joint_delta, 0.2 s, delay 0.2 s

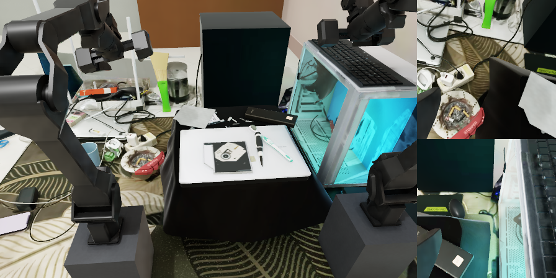R joints 1 70 74 -43 -1 0, 356 -302 279, 77 2 -63, 2 -100 -1, 86. L joints -1 74 70 -40 4 -13, 369 292 241, 73 -9 -68, 8 -97 21, 86. Camera -363 105 518, 80 -5 -60, -7 -100 -1

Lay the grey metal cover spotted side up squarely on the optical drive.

L467606426589612259500
